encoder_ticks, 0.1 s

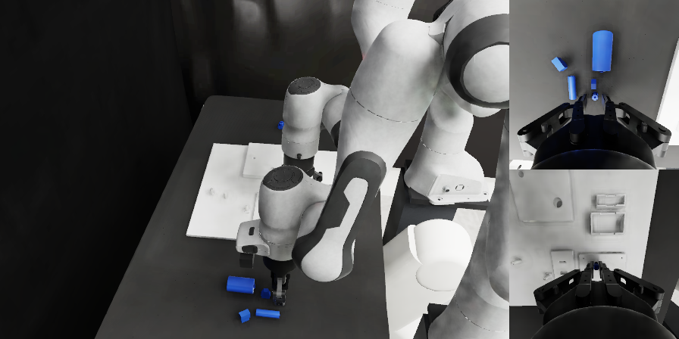R joints 20 8 1 -156 -2 165 66, 369 -103 43, 0 0 -100, -100 -4 0, 12. L joints -16 11 5 -157 -4 167 -54, 378 188 25, -2 0 -100, 4 -100 0, 32. Camera 345 798 880, 11 -76 -64, -99 -15 0
2275,2143,2061,270,2031,3922,2798,12,1870,2169,2108,259,2002,3943,1437,32

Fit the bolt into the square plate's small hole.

2276,2152,2061,271,2029,3929,2799,0,1873,2171,2104,255,1996,3963,1445,32
